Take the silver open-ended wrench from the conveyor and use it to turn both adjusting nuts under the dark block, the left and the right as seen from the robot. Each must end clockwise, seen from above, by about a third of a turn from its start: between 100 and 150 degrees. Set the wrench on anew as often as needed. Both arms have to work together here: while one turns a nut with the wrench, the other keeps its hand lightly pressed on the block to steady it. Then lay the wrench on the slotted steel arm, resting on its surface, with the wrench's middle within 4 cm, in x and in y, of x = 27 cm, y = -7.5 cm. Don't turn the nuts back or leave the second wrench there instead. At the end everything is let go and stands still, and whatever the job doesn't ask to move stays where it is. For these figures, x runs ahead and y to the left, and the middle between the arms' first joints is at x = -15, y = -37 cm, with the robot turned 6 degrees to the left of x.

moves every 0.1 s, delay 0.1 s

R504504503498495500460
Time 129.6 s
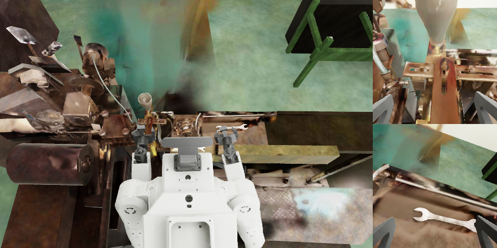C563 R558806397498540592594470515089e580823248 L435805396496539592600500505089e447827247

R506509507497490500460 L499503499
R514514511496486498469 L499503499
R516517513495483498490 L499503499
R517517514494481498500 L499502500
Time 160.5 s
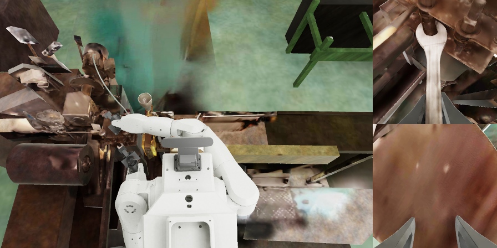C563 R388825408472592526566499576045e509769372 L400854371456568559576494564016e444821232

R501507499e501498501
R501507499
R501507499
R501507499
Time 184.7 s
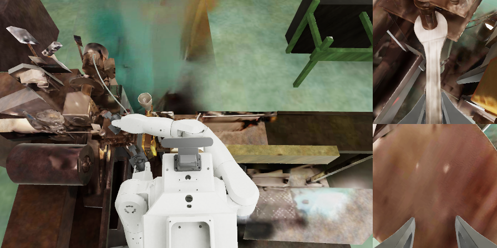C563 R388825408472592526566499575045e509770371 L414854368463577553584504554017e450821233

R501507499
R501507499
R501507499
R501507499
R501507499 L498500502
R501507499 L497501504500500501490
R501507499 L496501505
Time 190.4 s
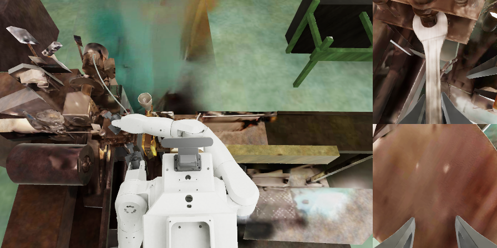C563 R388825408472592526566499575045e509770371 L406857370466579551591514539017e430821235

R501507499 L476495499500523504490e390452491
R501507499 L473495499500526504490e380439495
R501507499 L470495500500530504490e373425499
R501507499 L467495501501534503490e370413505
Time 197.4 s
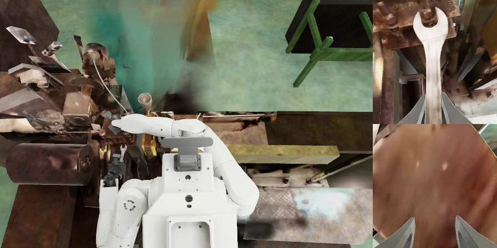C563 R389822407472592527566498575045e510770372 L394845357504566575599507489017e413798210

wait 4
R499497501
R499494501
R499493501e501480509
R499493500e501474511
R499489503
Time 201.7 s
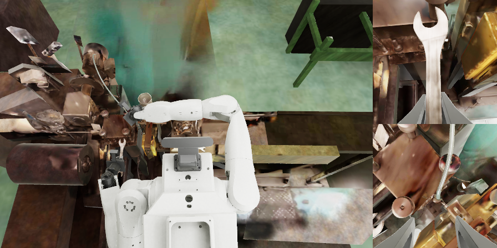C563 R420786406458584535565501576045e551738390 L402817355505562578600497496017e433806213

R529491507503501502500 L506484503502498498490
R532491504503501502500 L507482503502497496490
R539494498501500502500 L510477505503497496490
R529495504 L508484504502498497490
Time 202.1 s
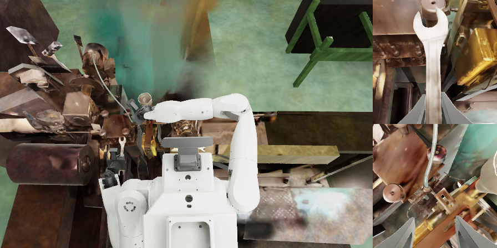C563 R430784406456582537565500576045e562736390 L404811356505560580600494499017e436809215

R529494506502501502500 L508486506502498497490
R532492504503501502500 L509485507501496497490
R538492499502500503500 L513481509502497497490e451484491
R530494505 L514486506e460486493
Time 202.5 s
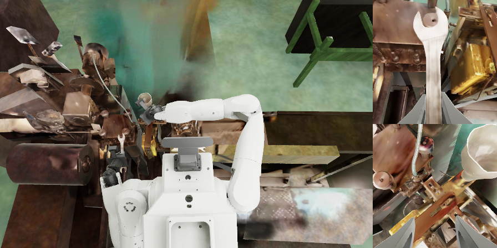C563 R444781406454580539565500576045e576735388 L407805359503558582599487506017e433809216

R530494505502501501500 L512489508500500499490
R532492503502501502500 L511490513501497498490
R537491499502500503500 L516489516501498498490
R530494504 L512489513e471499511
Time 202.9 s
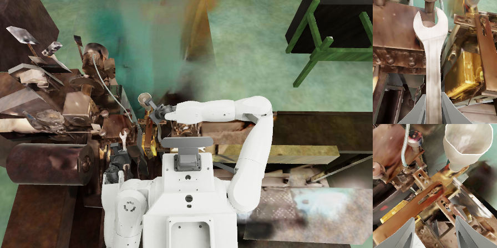C563 R454780407452578541565500576045e587734385 L410802362501558581598485509017e421807216

R529494505502502501500 L510491514501499500490e477503515
R531491502502501502500 L510494516501497500490
R537490498502500503500 L514494520501497499490
R531493505 L511494515e483506519
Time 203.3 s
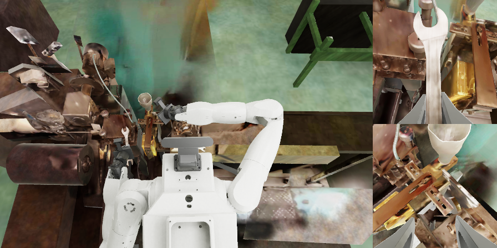C563 R467777407450575543566501576045e601734379 L415800368498558581598483514017e413809224

R530494505502501501500 L507496515501499501490e482505519
R531492501502500502500 L507497518501498502490
R538491499502500502500 L512497522501497500490
R531493505502502501500e529505479 L510495516e488507522
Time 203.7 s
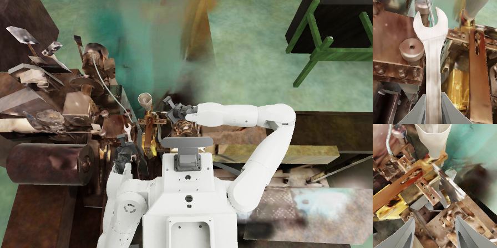C563 R477775407449574544566501576045e612734373 L417800373495559581598485517017e409813231

R529493504502502502500e526507479 L510496519501497500490e484507528
R529494500502500503500 L512499525500496503490
R524500498 L521497532502495502490
R514502503 L523497533502495502490e511523550
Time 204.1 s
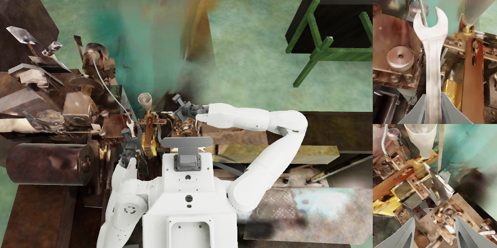C563 R488771408446570547566500575045e622735365 L422800381490559580597486522017e408818243

R501501501 L522499527502495506490e516519541
L518500521502496509490
L512500513501497506490
L513503508501498504490
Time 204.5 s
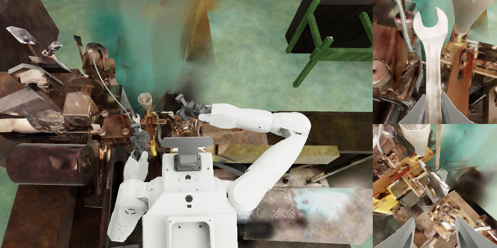C563 R490771409447570547567500574045e625735363 L431802390480557580596494528017e417826257

L512503506501498506490
L509503505501498506490e514504505
L509502505501499504490
L507501503
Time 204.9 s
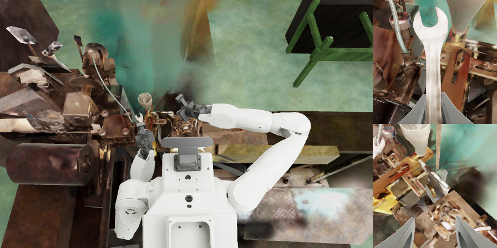C563 R490771409447570547567500574045e625735363 L434803392475555580595501530017e424828259

L504500503501499502490
L504500503501498503490
L506500504501499504490
L509501504500500503490
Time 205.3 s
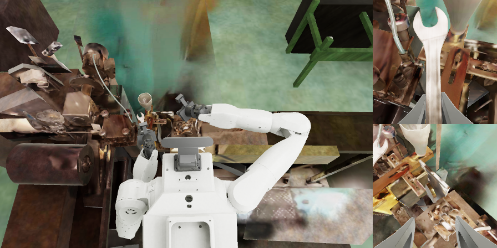C563 R490771409447570547567500574045e625735363 L436804393472554579595504531017e426829259

L504500503
L501499501
L500498500
L500498500
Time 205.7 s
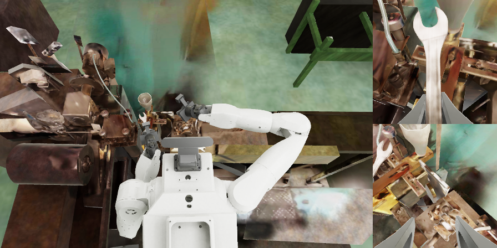C563 R490771409447570547567500574045e625735363 L438805394471553580595506531017e427829260

L500498500
L500498501
L500498501
hold
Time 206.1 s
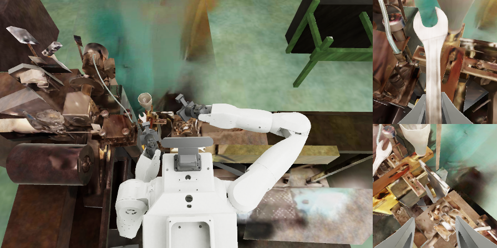C563 R490771409447570547567500574045e625735363 L438805394471553580595506531017e428830260

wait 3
L500503500
L500506500498500500490
L500506500
L501507500
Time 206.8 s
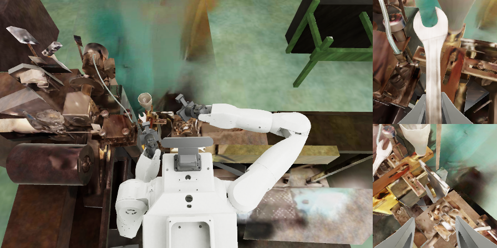C563 R490771409447570547567500574045e625735363 L438805394470553579595507531017e428830260

L501509500498500499490
L501508499
L501508499498500499490
L501509499
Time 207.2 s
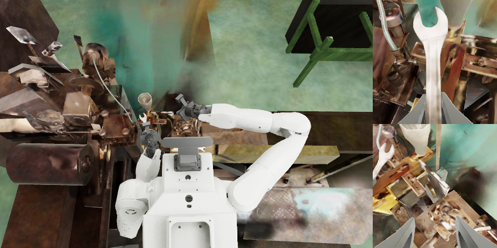C563 R490771409447570547567500574045e625735363 L438808394471555578595507531017e428830260

L501508500498500499490
L500508500
L501510500498501499490
L501510499
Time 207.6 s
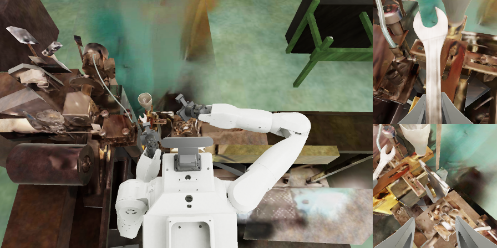C563 R490771409447570547567500574045e625735363 L438809394471556578595507531017e428830260

L501510500498501499490
L502512500497501499490
L502511499497500499490
L502510499
L501511500497501499490
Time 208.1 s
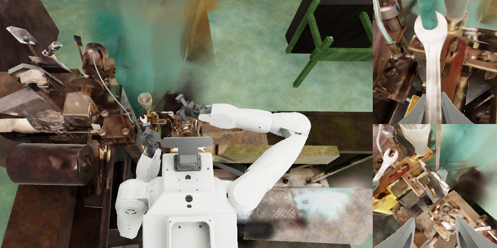C563 R490771409447570547567500574045e625735363 L438812394471557577595507531017e428830260

L501511500497501499490
L501511500
L502511499498501499490
L502510499
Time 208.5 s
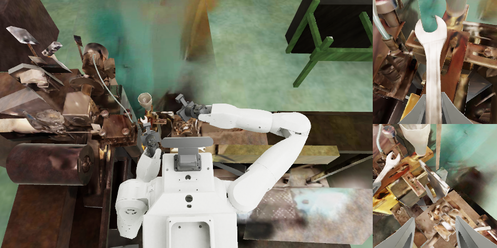C563 R490771409447570547567500574045e625735363 L438814394471559576595507531017e428830260

L501508499
L500500500500500500490
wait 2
L500504500
L500504500499500500522
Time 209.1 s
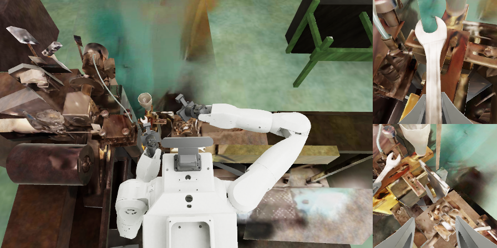C563 R490771409447570547567500574045e625735363 L438814394471559576595507531017e428829260

L500502499500500500522
L501502500500500499519
L500501500
hold
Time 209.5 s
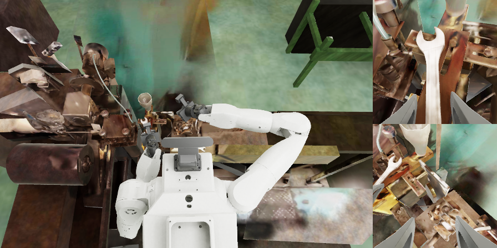C563 R490771409447570547567500574045e625735363 L438814395471559576595507531037e428829260

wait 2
L501479496503502500500
L502457491507504499500
L503448485513506499500
L501454481516507499500
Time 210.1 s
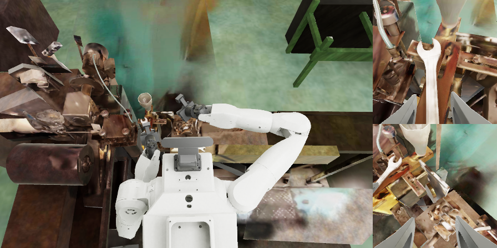C563 R490771409447570547567500574045e625735363 L439804393476553581596502527037e425829259

L501479485509505500500e481489476
L498497493e500496486
L501503499
L502500500
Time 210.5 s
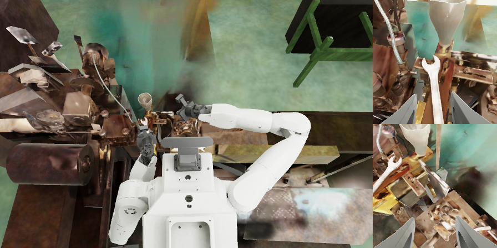C563 R490771409447570547567500574045e625735363 L439795388479544588597500523037e418825252

hold
hold
hold
hold
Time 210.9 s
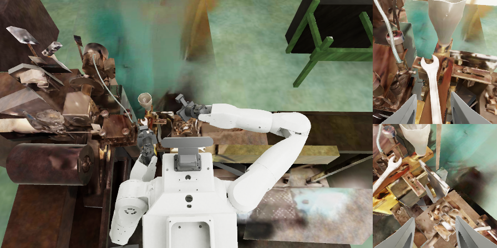C563 R490771409447570547567500574045e625735363 L439795388479544588597500523037e418825252

hold
hold
hold
hold
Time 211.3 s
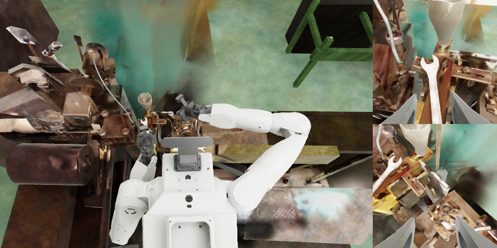C563 R490771409447570547567500574045e625735363 L439795388479544588597500523037e418826252

hold
hold
hold
hold
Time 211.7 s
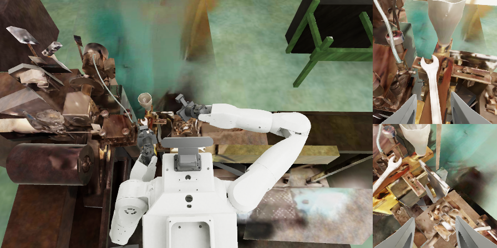C563 R490771409447570547567500574045e625735363 L439795388480544588597500523037e418826252

done
